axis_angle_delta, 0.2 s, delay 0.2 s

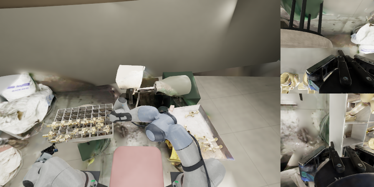R 521 248 536, -5 38 -92, -15 91 39, 23. L 276 726 532, 85 17 -49, -19 98 1, 0. Camera -77 -28 1672, 64 0 -77, 1 -100 1

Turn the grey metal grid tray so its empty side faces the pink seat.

right position: -0.2 0.1 0.0; rotation: 0.20 0.94 -0.27 2.1; gripper: 2.3
left position: 0.7 0.1 0.3; rotation: 0.30 -0.13 -0.95 2.3
